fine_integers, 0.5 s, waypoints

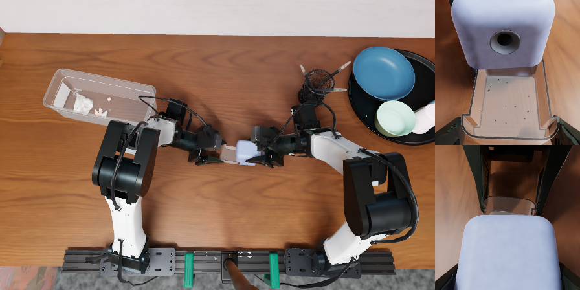R 305 -59 60, 3 82 -56, 100 -5 -2, 57. L 311 27 25, -14 -87 -47, -99 14 3, 56. Camera 32 43 895, 33 0 -94, 1 -100 1
30528,-5863,5995,-16873,-15858,-8679,5678,31095,2739,2451,14341,-16311,8300,5568

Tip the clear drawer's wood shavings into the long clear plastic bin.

30528,-5895,5924,-16959,-15857,-8717,1600,31162,2169,2671,14216,-16473,8340,1483
